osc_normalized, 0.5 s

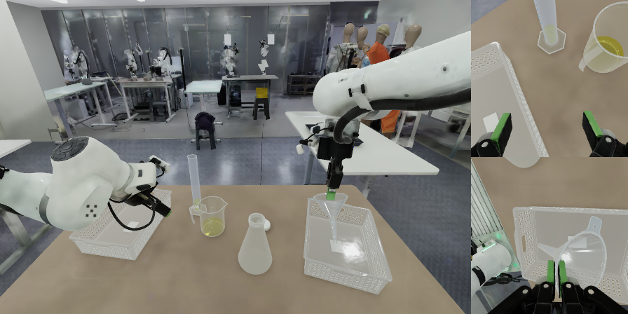R 456 -311 200, -28 9 -95, 90 -31 -30, 3. L 482 219 133, 50 -20 -84, -53 -84 -12, 84. Camera -74 -36 591, 90 1 -45, 1 -100 -1

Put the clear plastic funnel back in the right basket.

[0.146, -0.332, -0.247, 0.048, 0.331, 0.036, 0.99, 0.000, 0.000, 0.000, 0.000, 0.000, 0.000, -1.00]
